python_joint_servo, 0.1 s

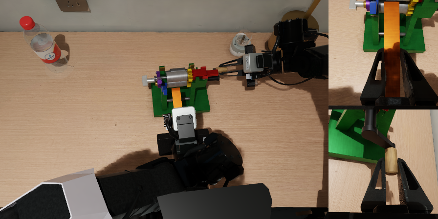R joints 7 119 -77 8 56 -80, 429 -146 95, 23 86 -46, 90 -2 43, 15. L joints -70 111 -70 4 61 -43, 283 -1 147, 87 -3 -50, -1 -100 4, 20. Camera 100 56 683, 37 -4 -93, -12 -99 0
right.servo_j([0.115, 2.072, -1.343, 0.133, 0.974, -1.400])
right.gripper.move(0.015)
left.servo_j([-1.216, 1.944, -1.230, 0.065, 1.061, -0.755])
left.gripper.move(0.020)

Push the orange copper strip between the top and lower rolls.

right.gripper.move(0.010)
left.servo_j([-1.201, 1.992, -1.280, 0.095, 1.046, -0.753])
left.gripper.move(0.019)
